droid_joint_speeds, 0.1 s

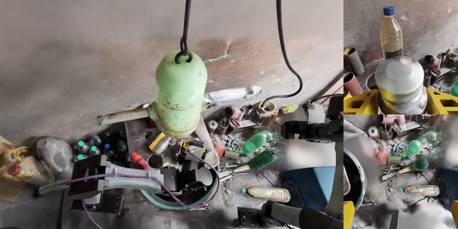R joints -13 77 97 -84 -6 -12, 271 -403 314, 46 1 -89, 2 -100 0, 93. L joints -81 101 67 1 -67 -31, 218 -34 224, 96 -18 -21, -18 -98 1, 41. Camera -100 47 947, 53 3 -85, 9 -100 2

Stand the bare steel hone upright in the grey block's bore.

[0.00, 0.00, 0.00, 0.00, 0.00, 0.00, 0.00, 0.13, 0.19, -0.01, 0.21, 0.00, 0.07, 1.00]
